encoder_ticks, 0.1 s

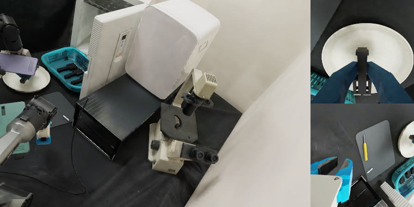R joints 27 60 -44 16 61 10, 206 -132 85, 21 28 -94, 53 77 35, 22. L joints -14 95 -75 1 68 -91, 347 205 55, 20 4 -98, -53 84 -8, 14. Camera -108 -560 879, 71 23 -67, 57 -75 35
2355,2726,1546,2226,2746,2165,22,1891,3129,1190,2055,2823,1013,14

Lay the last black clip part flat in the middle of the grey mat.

2355,2726,1546,2226,2746,2165,22,1794,3087,1195,2046,2823,1093,10
